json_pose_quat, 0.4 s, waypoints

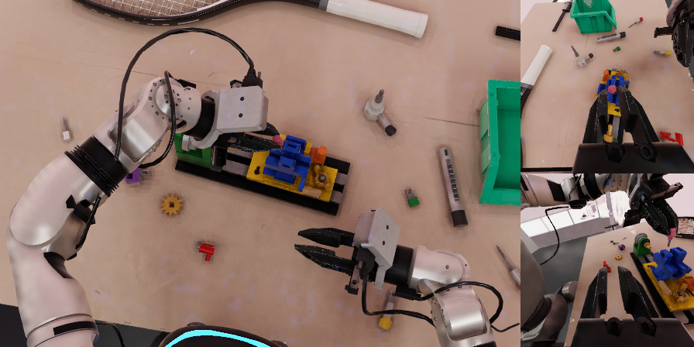R 233 -44 130, 6 99 -15, 97 -9 -21, 15. L 354 24 140, 13 -80 -59, -99 -14 -3, 13. Camera 81 -19 936, 27 6 -96, 22 -98 0
{"right": {"position": [0.233, -0.044, 0.130], "rotation": [0.494, -0.605, -0.459, -0.423], "gripper": 0.015}, "left": {"position": [0.354, 0.024, 0.140], "rotation": [0.287, 0.666, -0.591, 0.353], "gripper": 0.013}}

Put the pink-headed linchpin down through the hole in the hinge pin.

{"right": {"position": [0.296, -0.047, 0.140], "rotation": [0.369, -0.685, -0.500, -0.382], "gripper": 0.013}, "left": {"position": [0.382, 0.039, 0.089], "rotation": [0.230, 0.715, -0.590, 0.295], "gripper": 0.000}}
